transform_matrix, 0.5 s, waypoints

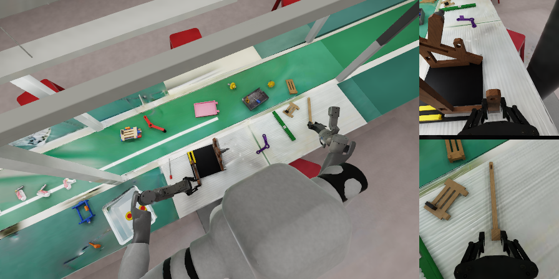R 214 -606 48, 58 -37 -72, -54 -84 0, 28. L 208 120 66, -12 -86 -50, -99 14 0, 22. Camera 129 95 1014, 26 -13 -96, -45 -89 0
right matrix: 0.609 -0.540 0.581 0.214 -0.391 -0.842 -0.372 -0.606 0.691 -0.001 -0.723 0.048; gripper: 0.028
left matrix: -0.067 -0.990 -0.122 0.208 -0.496 0.139 -0.857 0.120 0.866 0.004 -0.500 0.066; gripper: 0.022

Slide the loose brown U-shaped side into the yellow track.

right matrix: 0.609 -0.540 0.581 0.214 -0.392 -0.842 -0.372 -0.606 0.690 -0.001 -0.724 0.048; gripper: 0.027
left matrix: -0.068 -0.990 -0.124 0.214 -0.496 0.142 -0.857 0.119 0.866 0.003 -0.501 0.061; gripper: 0.020
